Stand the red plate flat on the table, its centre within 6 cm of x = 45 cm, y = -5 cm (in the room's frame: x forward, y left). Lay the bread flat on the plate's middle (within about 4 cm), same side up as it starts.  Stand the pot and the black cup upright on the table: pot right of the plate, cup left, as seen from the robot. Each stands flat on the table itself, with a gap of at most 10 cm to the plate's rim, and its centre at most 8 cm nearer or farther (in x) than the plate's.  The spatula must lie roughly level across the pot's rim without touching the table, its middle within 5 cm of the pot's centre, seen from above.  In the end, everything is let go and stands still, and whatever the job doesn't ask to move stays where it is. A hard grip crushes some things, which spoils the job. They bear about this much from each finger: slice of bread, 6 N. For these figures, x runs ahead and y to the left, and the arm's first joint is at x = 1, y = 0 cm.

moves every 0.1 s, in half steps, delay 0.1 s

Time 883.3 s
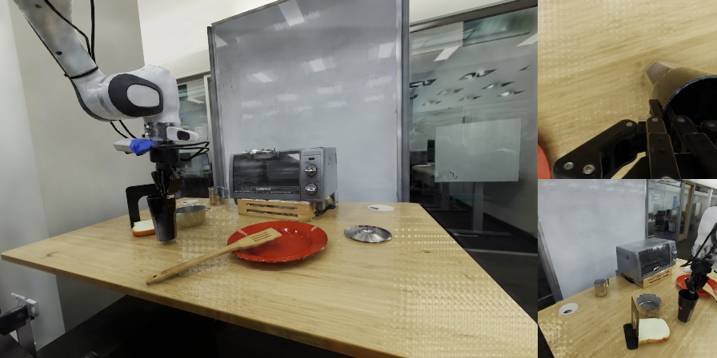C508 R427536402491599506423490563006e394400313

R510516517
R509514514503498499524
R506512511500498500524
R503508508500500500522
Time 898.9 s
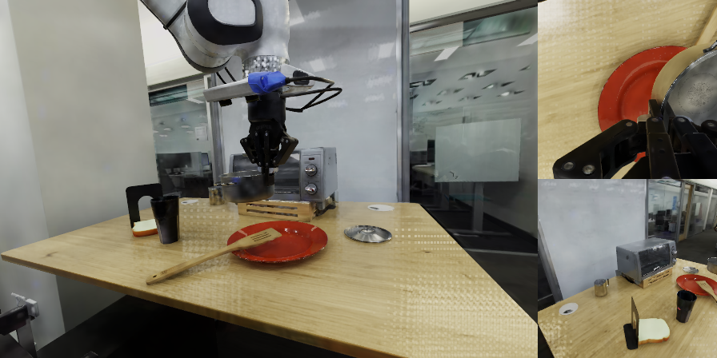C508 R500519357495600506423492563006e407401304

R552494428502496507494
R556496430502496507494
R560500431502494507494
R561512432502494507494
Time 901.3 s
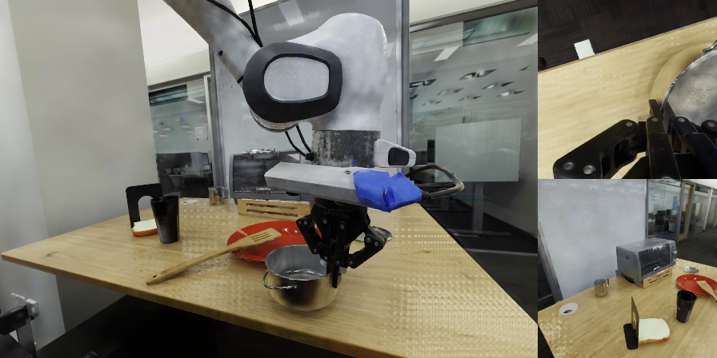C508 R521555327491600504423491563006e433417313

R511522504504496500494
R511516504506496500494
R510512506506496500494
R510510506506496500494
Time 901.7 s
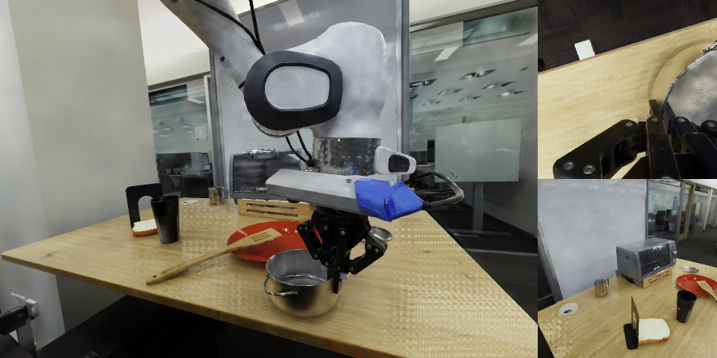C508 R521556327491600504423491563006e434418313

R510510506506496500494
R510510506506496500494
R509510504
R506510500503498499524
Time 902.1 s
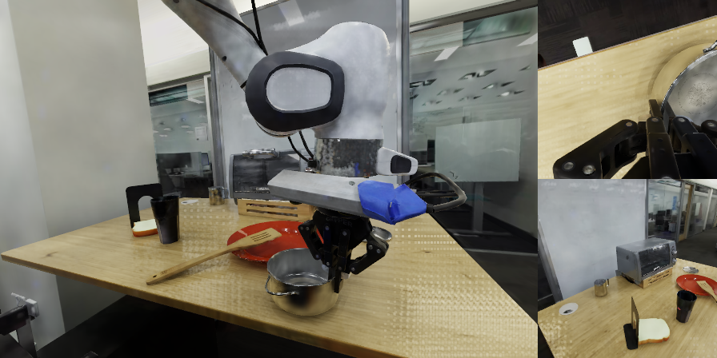C508 R522557328492599507422489562007e434419312

R502510501500500500524
R500508500500500500522
R499504502500500500512
hold
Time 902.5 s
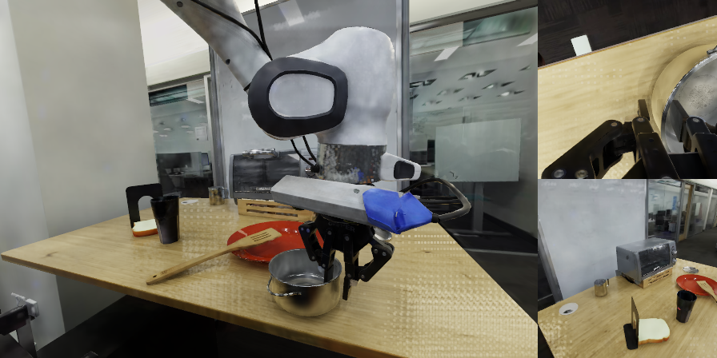C508 R522559328491599507422489562030e435420312

R500492500
R500490500
R498492499
R496494499
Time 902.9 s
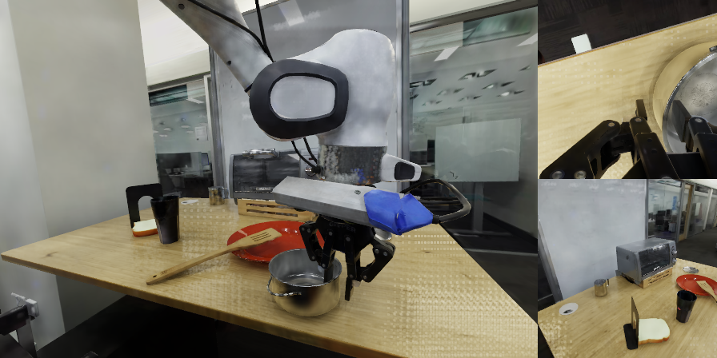C508 R523559328492599507422489562030e435420313

R494494498
R494494498
R494494498
R494494498
R494496498
R493498497
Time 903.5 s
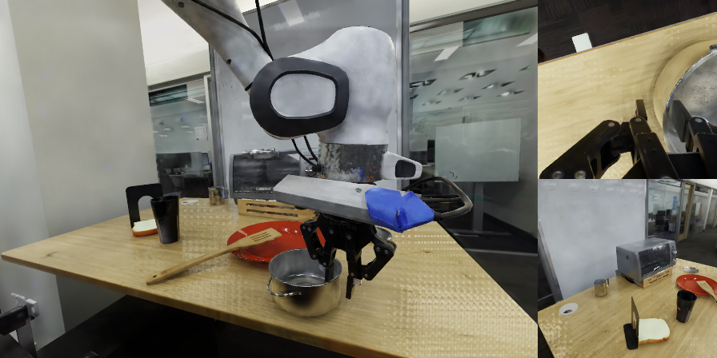C508 R523558328492599507422489562030e435420312

R493500497
R493500497
R494500498
hold
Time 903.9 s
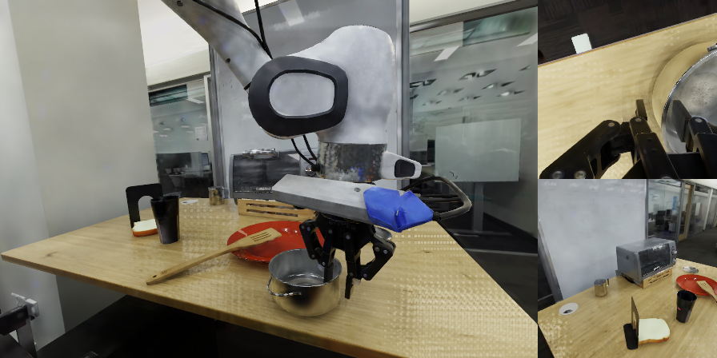C508 R522558328492599507422489562030e435419312

hold
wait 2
R503456497
R507412494
R492386503498502499500
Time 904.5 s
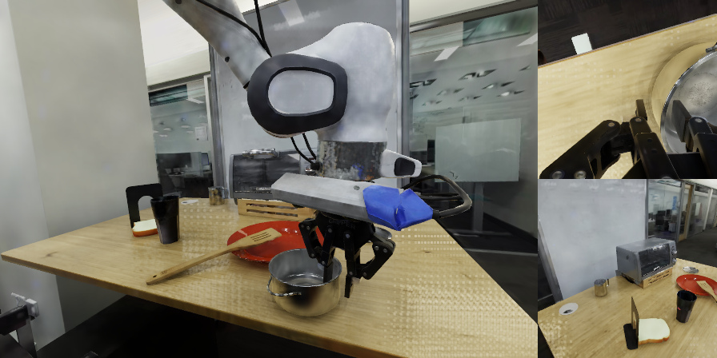C508 R523555328492599508422489562030e433417311

R478374513496506499500
R449416531494512498500
R423462543494516500500
R407500549492518499500
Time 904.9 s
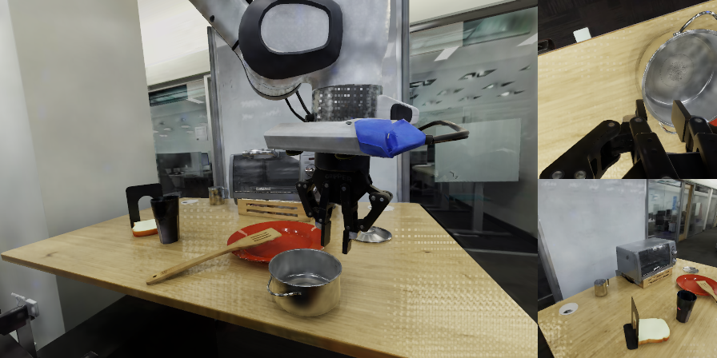C508 R517539333493599509425489565030e424410308

R410518548491520496500
R417520547491522494500
R421516546492522493500
R423512547493522491512
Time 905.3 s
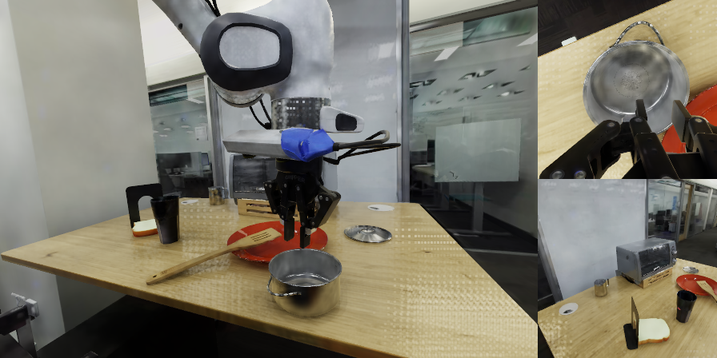C508 R504543341494600508432490573031e417406309

R423508547493522491512
R424506552495520491509
R424506552495520490500
R425506554495520490500
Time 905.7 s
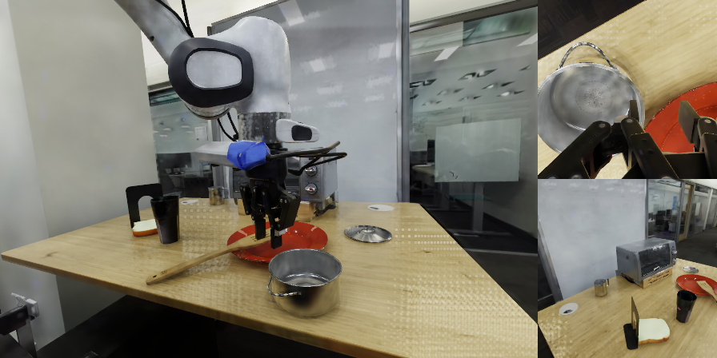C508 R492545349497600506439493579042e412404309

R426506552495522490500
R425508554495522490500
R427508555497522490500
R431510555497520490500
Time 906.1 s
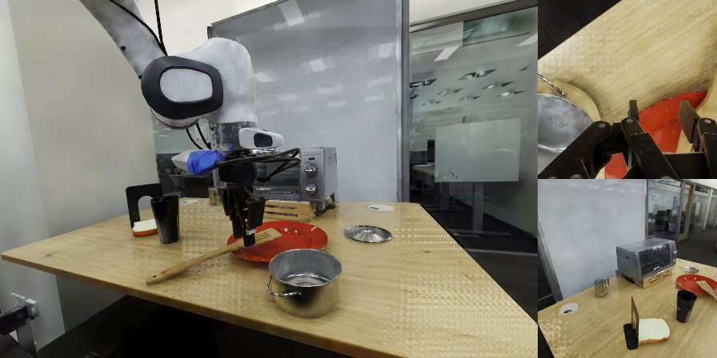C508 R480547356500600504447496585042e407402309

R452506539498516493500
R461506534498514493500
R469506531498512493500
R473506530498512493500
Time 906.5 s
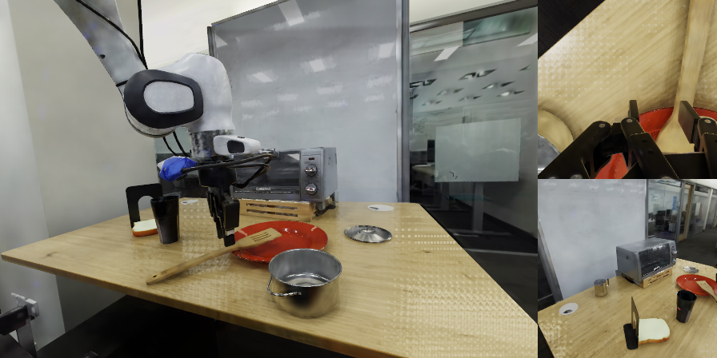C508 R473549361501600504452497588042e405402310

R476506529498510493500
R479506526498508493500
R484504524498506493500
R487504521500506494500
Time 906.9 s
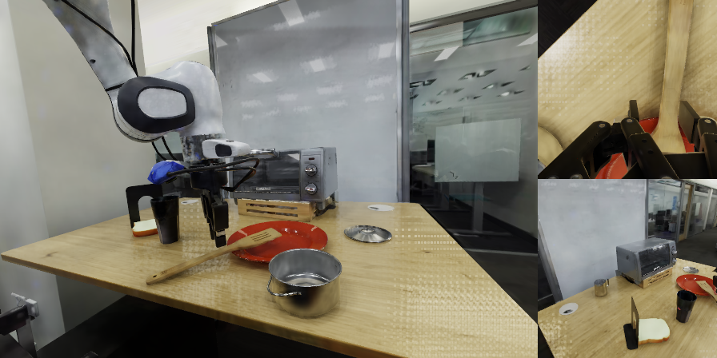C508 R468550364503600503456499590042e404402311

R489502522500506494500
R492502520500506496500
R495502517500504496500
R497502518500504496500
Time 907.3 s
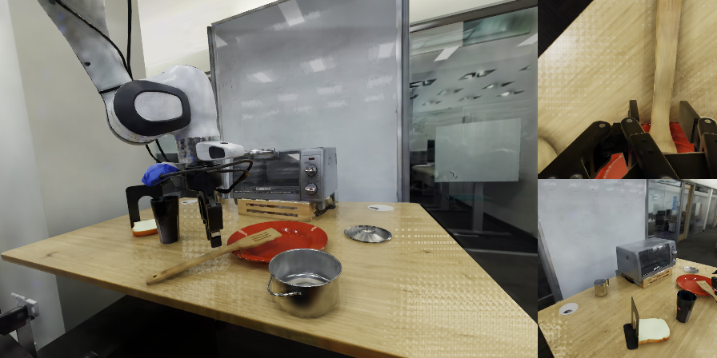C508 R466551365503600503458499591042e403402311

R498502516500504496500
R500502515500502496500
R503502514500502496500
R506500513498502493500
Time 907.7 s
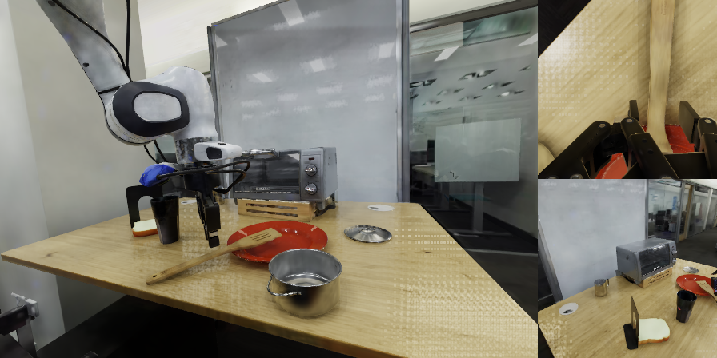C508 R465551366503600503458498591042e403402312

R506500511498502493500
R506502511
R505502509
R505502504
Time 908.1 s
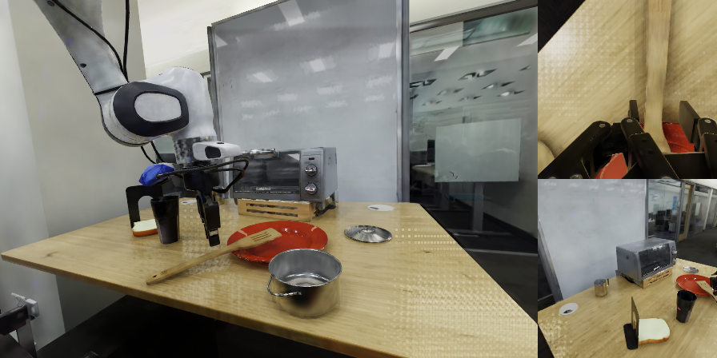C508 R465550367505600503459500591042e403402312

R506504500
R504504500
R504504500
R502504501
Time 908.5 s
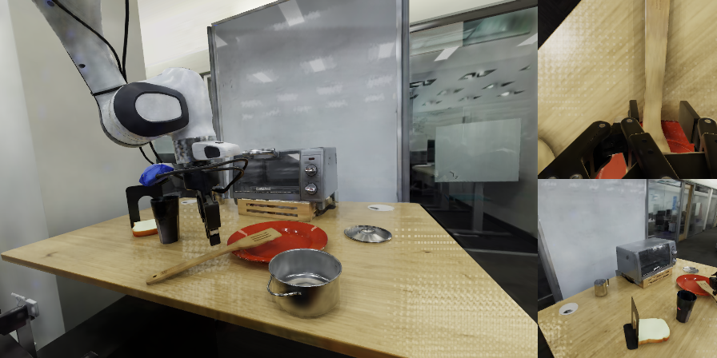C508 R466551367506600502459500591042e403402312

hold
hold
hold
hold
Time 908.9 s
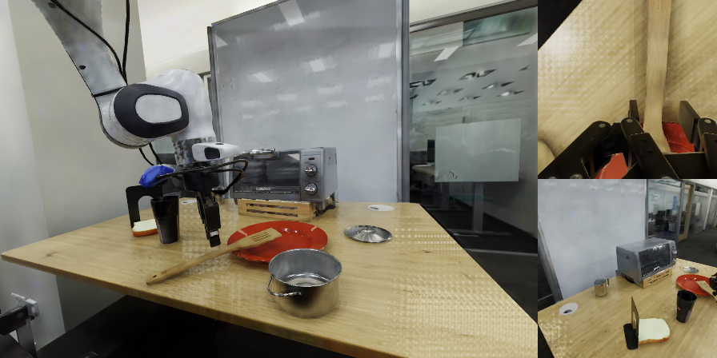C508 R466551367506600502459500591042e403402313

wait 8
R501530498499500502500
R501558498
R502570501
R501574503
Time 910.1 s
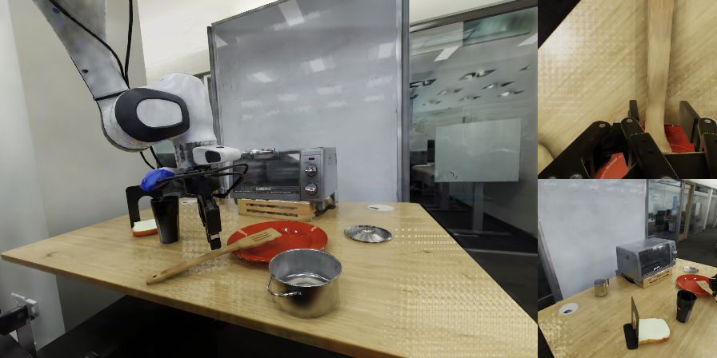C508 R465557367506600501460501592042e405404317

R503552503
R505530504
R507510505
R505500504506496502500
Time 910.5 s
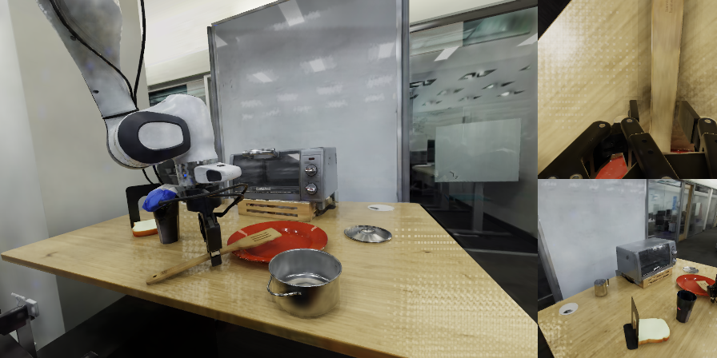C508 R466562367506600500460502592042e408407321

R503496503506496502500
hold
R500496500503498503460
R498496499502498501460
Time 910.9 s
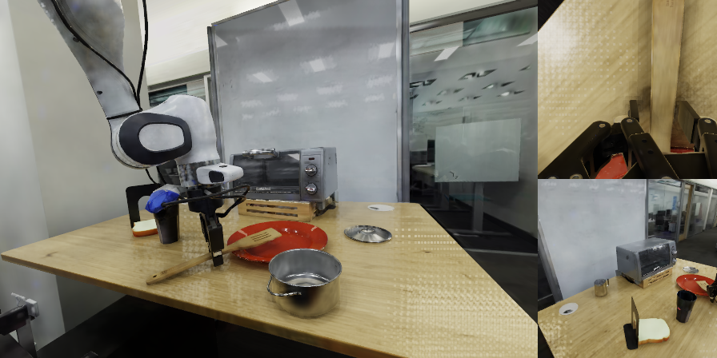C508 R466562367505600502459500591033e409407321

R497496501502500501462
R497496501500500500472
R496496500500500500479
R498496499500500500479
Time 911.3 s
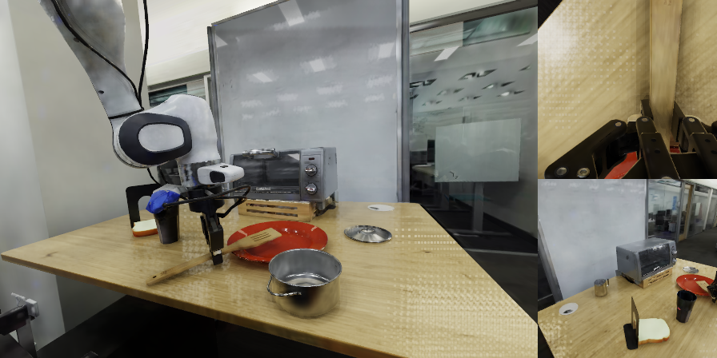C508 R466562367505600503459500591021e409407321

R498496499500500500479
R498496499
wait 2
R497500497
R497456497
R495412496
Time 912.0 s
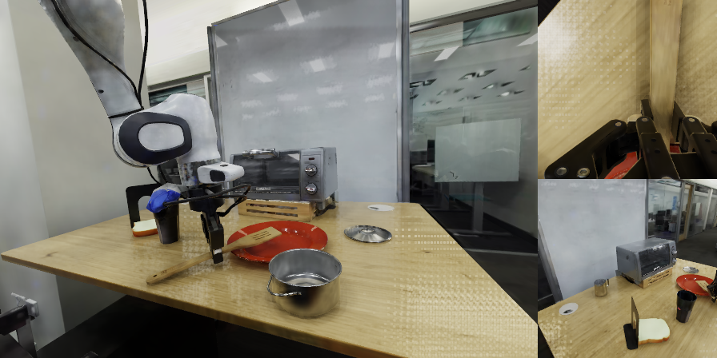C508 R467561368506600503459500591021e408406319

R493406495
R490414494
R487446489
R486476486
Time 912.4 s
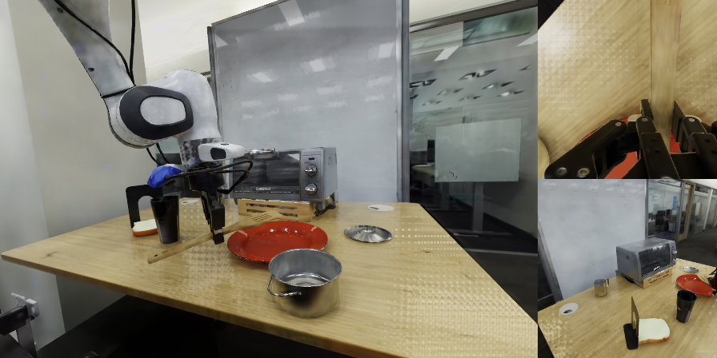C508 R467549369506600505458498591021e404402313

R489496485
R492504488495502502490
R494506489495502502490
R495504491496502500490
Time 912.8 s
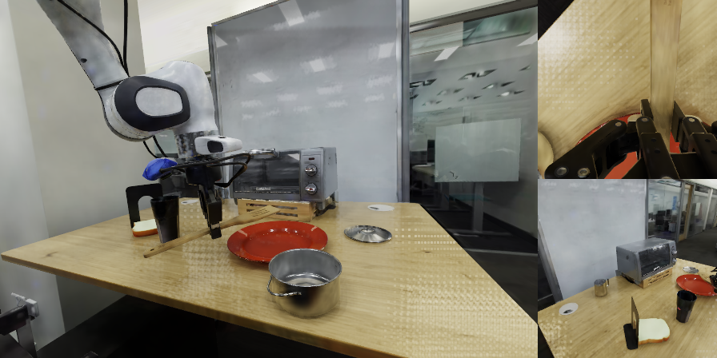C508 R466548368505600504458498591021e402401310

R498502495
R497502497
hold
hold
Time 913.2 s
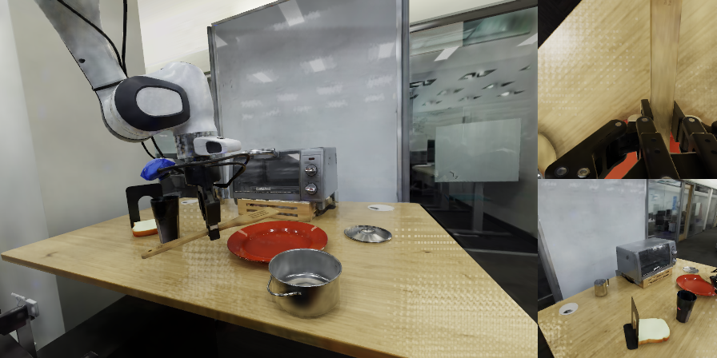C508 R466548367505600503459500591021e402401310

hold
hold
R526498482499502502490
R549498463499504504490
R571496451498506506490
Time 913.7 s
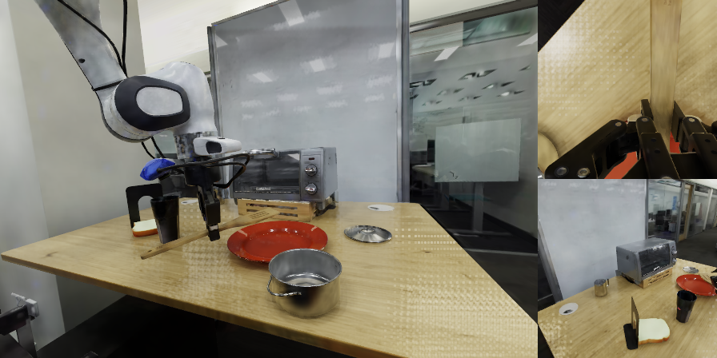C508 R467548365505600502460500592021e403401310

R586494446498504506490
R594496447500504506490
R592500452500504506490
R591504454499504508490
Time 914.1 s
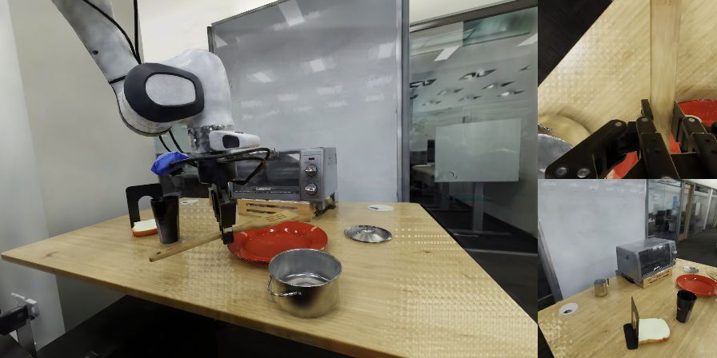C508 R478546355503600500464501593021e405401308

R593508455499504508490
R592510457501504509490
R595510456501504509490
R595510456501504509490
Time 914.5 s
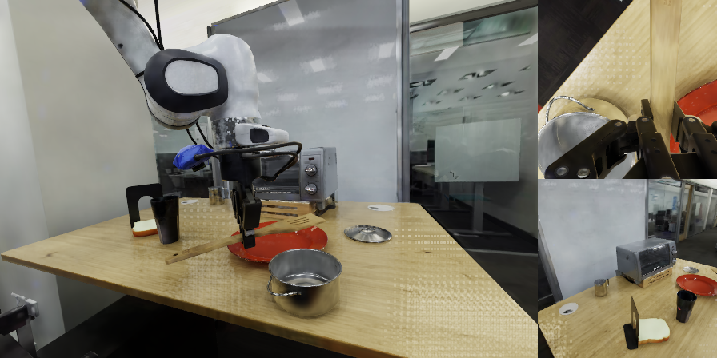C508 R491545345499600499468501595021e410403309

R594510458500504506490
R572512475
R566518479502500505490
R558522484502500505490
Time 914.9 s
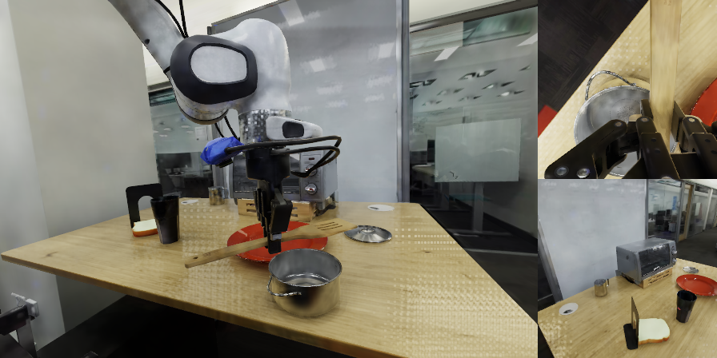C508 R500545339498600497471502596021e414405310

R558522484502500505490
R555522485502500505490
R547520491504500506490
R536526497505498504490
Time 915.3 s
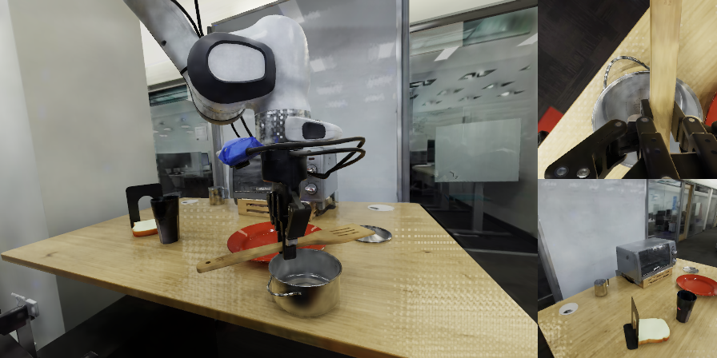C508 R506546335496600496472502596021e418407312

R528530505505498504490
R520532508
R520534510
R519534512506496502490
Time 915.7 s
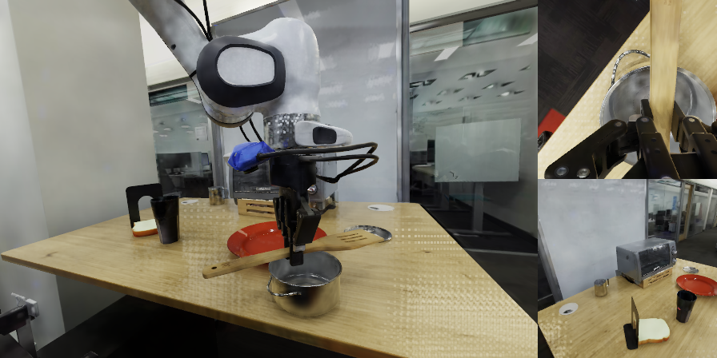C508 R507548334495600496472502596021e420409313

R519530512506496500490
R519526512506498500490
R519524512506498500490
R521522513507498498490
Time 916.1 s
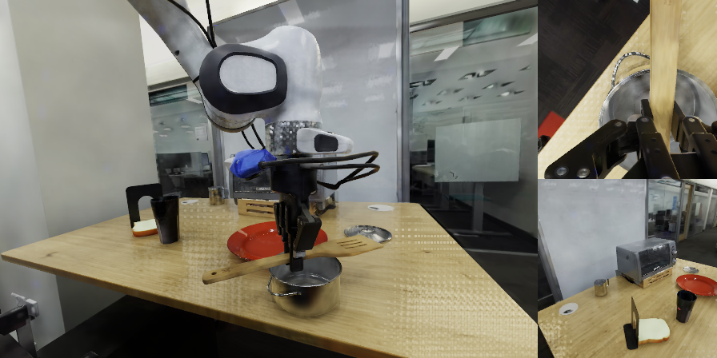C508 R506550333494600496472502596021e421410314

R521520513507498498490
R521518513507496498490
R521516513507496498490
R521516513507498498490
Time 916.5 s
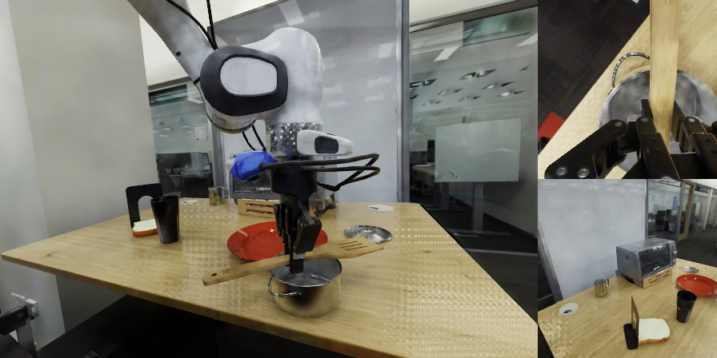C508 R506551333493600496472502596021e422410314

R521516513507498498490
R518516509505498498519
R515512506503498497519
R509508504501498498519
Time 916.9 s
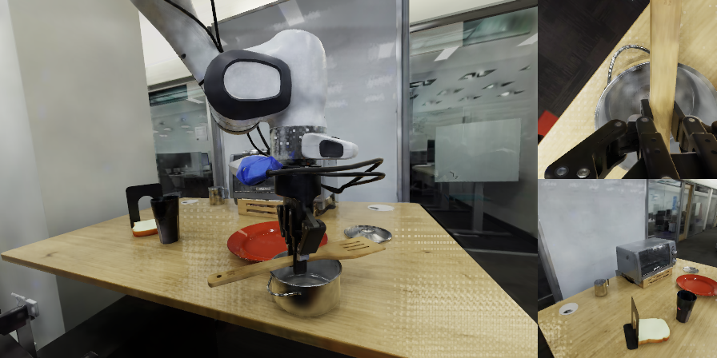C508 R509553335494600498471500596033e423411315

R503502503501500498511
hold
R497496501
R496496499
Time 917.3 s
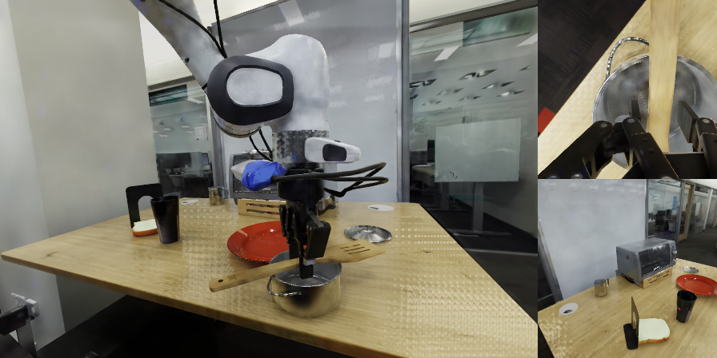C508 R509553335495600499471500596040e424412315

R496496499
R496496499
R496496499
R496498499
R496498499
R496498499
R496498499
R496498499
R496498499
R496498499
R494498498
R496498499
R496498499
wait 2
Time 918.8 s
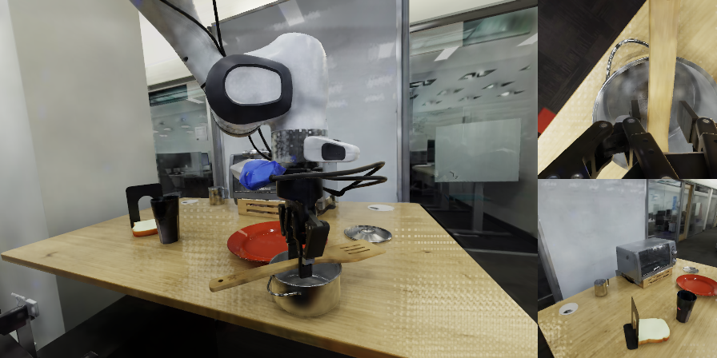C508 R509553335495600499471499596040e424412315

hold
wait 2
R500456500
R500412500
R514410525497504501500
